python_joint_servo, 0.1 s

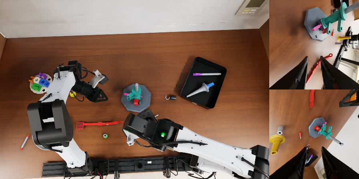R joints 65 77 63 -57 26 -58, 188 -20 183, 52 9 -85, 74 45 50, 38. L joints 4 109 76 -67 37 46, 311 165 98, -12 -62 -77, -60 -57 56, 32. Camera 30 31 903, 37 -2 -93, -5 -100 0
right.servo_j([1.129, 1.345, 1.101, -0.992, 0.446, -1.007])
right.gripper.move(0.038)
left.servo_j([0.072, 1.911, 1.327, -1.175, 0.651, 0.811])
left.gripper.move(0.032)

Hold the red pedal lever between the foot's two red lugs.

right.servo_j([1.121, 1.612, 1.354, -1.251, 0.409, -0.848])
left.servo_j([0.118, 1.798, 1.265, -1.196, 0.573, 0.444])
left.gripper.move(0.031)
